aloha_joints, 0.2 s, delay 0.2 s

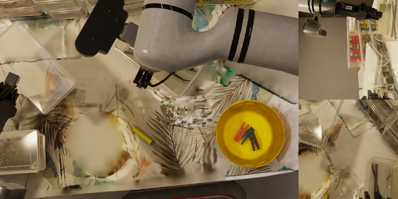R joints 75 104 -129 -74 -114 -82 194, 333 10 85, 9 15 -99, 84 -55 -1, 17. L joints 8 -81 150 70 140 -63 -95, 331 247 140, 88 -48 -3, -3 1 -100, 2. Camera 146 -45 856, 16 8 -98, -11 -99 -10
[0.139, -1.416, 2.617, 1.219, 2.442, -1.101, -1.651, 0.03, 1.304, 1.814, -2.252, -1.296, -1.987, -1.428, 3.384, 0.26]

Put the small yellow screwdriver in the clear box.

[0.139, -1.416, 2.617, 1.219, 2.442, -1.101, -1.651, 0.00, 1.365, 1.902, -2.275, -1.375, -2.008, -1.538, 3.661, 0.32]
